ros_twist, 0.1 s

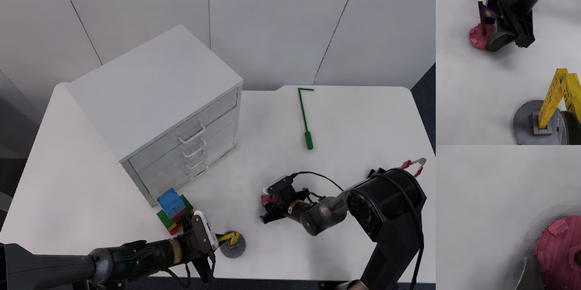R 273 -163 14, 48 30 -82, 52 -85 0, 55. L 125 6 151, 29 -72 -63, -93 -37 -1, 7. Camera -11 6 892, 48 0 -88, -1 -100 -1

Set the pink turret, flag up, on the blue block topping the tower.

right_twist: {linear: {x: 0.000, y: 0.000, z: 0.000}, angular: {x: 0.00, y: 0.00, z: 0.00}}
right_gripper: {position: 0.045}
left_twist: {linear: {x: 0.005, y: -0.011, z: 0.020}, angular: {x: 0.61, y: 0.27, z: 0.00}}
left_gripper: {position: 0.000}
